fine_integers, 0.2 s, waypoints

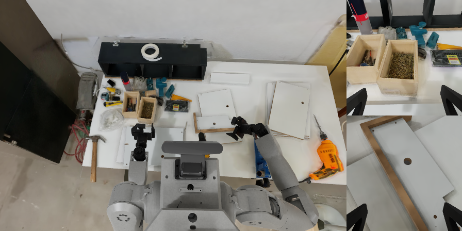R 464 -292 117, 34 60 -73, 90 -44 6, 90. L 450 241 172, 93 -1 -36, -2 -100 -2, 89. Camera -25 47 1440, 39 2 -92, 2 -100 -1
46378,-29152,11661,-22220,-14246,-9352,8956,44997,24121,17213,-25901,438,-17740,8933

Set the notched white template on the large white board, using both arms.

47871,-30468,11257,-20237,-17012,-7305,8937,44898,24022,17015,-25906,438,-17733,8933
